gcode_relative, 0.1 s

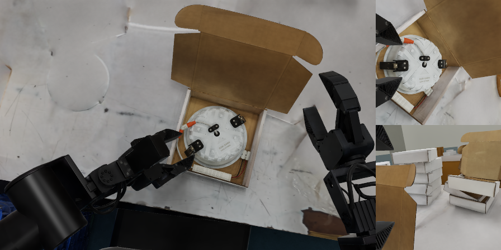R 414 -174 274, 84 41 -35, -35 -9 -93, 103. L 268 46 101, 48 -52 -70, -74 -68 0, 52. Camera 176 14 921, 17 4 -98, 21 -98 0

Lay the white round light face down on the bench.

T2 G91 G1 X-0.8 Y-1.0 Z-0.2 A0.0 B0.0 C0.0 S51.4
